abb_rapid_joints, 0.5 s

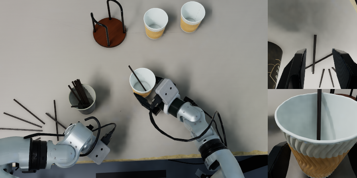R joints -41 -39 46 29 45 -7 26, 379 -44 39, 60 76 -26, 79 -62 0, 62. L joints -75 57 -89 -38 27 53 -81, 230 140 45, 15 20 -97, -82 57 -1, 34. Camera 65 -18 939, 32 0 -95, 1 -100 0
T_ROB_R: MoveAbsJ [-41.0,-38.9,46.0,29.3,44.9,-6.8,26.5], vmax, fine, tool0;
T_ROB_R: g_MoveTo 62.1;
T_ROB_L: MoveAbsJ [-75.3,57.3,-88.7,-38.3,26.9,52.8,-80.9], vmax, fine, tool0;
T_ROB_L: g_MoveTo 33.5;

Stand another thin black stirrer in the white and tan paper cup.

T_ROB_R: g_MoveTo 59.3;
T_ROB_L: MoveAbsJ [-83.2,54.8,-100.0,-34.9,25.9,55.1,-77.4], vmax, fine, tool0;
T_ROB_L: g_MoveTo 32.4;
